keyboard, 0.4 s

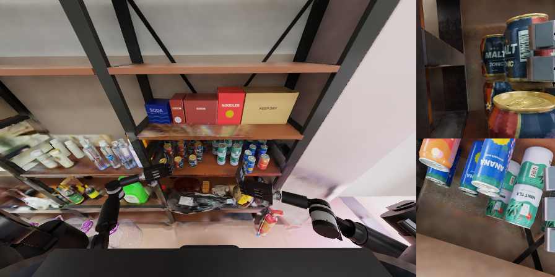R 277 598 441, 46 1 89, 83 37 -43, 73, tips -110 -56 137, -129 -137 140, -104 -157 138, -80 -175 130. L -343 647 590, -41 12 90, 73 -56 41, 56, tips -108 55 138, -126 134 134, -91 140 135, -66 157 127. Base. Camera 720, 0 58 81, 100 1 0

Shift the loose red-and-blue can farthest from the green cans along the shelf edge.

R> x1 L> d1 r6 k1 x1 thumb -1 3 -2 index -2 1 -2 middle -2 3 1 ring -2 3 1
